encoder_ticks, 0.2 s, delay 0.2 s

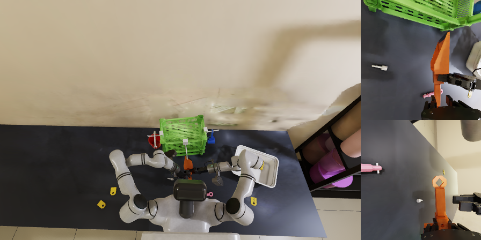R joints 72 74 149 -80 55 -55 -73, 281 -32 145, -1 87 -50, 0 50 87, 24. L joints -63 -74 136 111 90 58 91, 237 -4 184, -4 -48 -88, 18 -87 47, 29. Camera -126 14 1422, 54 2 -84, 3 -100 -1
2872,2887,3747,1143,2673,1422,1214,24,1326,1205,3597,3305,3073,2706,3083,29

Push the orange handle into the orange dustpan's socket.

2872,2887,3747,1143,2673,1422,1214,0,1323,1171,3622,3291,3108,2691,3070,29
